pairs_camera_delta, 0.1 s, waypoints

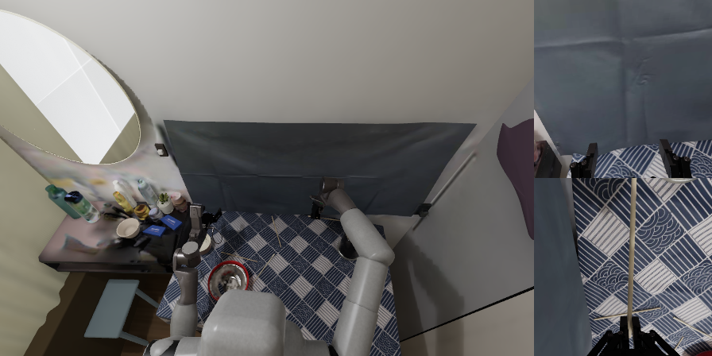R 219 184 1166, -15 58 80, -8 80 -60, 4. L -259 148 1134, 14 -55 82, 99 9 -11, 70. Camera 1183, -3 -66 -75

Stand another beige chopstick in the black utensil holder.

R: position x=+23 y=-74 z=-61 rotation rx=+8.0 ry=-6.1 rz=+13.2 grip=-4
